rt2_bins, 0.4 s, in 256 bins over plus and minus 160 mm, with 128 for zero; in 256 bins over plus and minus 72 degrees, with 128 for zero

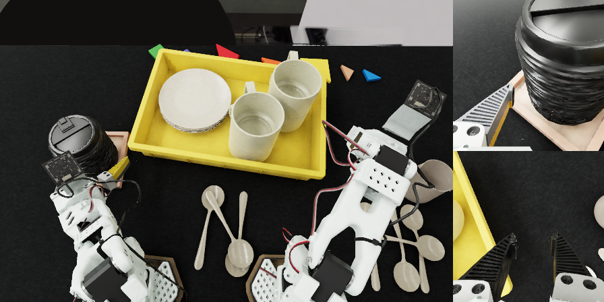R 190 -255 145, 54 -34 -77, -55 -83 -2, 23. L 168 251 59, 66 59 -46, 60 -79 -15, 97. Camera -14 -1 559, 42 -3 -91, -1 -100 3

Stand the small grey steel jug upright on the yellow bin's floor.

0 104 52 112 130 131 93 201 128 128 128 128 128 128 30
